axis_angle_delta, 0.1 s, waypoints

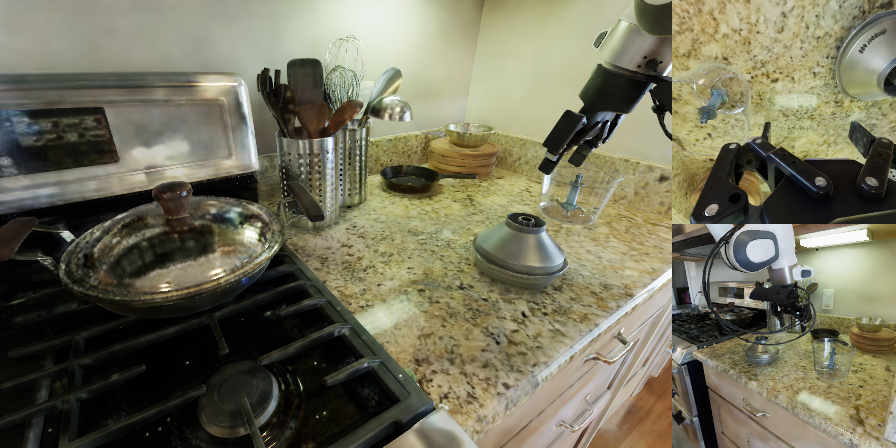R 500 -89 137, 28 2 -96, -1 100 2, 88. Camera 202 511 317, 78 -42 -46, -48 -88 -1

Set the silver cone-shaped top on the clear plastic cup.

position: -2.7 7.1 -0.5; rotation: -0.41 -0.79 -0.46 1.6; gripper: 8.7
